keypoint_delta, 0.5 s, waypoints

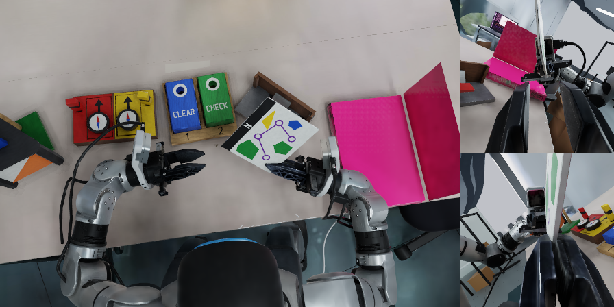R 74 774 157, -94 -27 22, 3 57 82, 3. L -56 762 164, 97 -19 17, 6 -47 -88, 24. Camera 921, 0 97 23, 100 0 0

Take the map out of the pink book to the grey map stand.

R484497515497506481495498475 L525498507500502494504498486
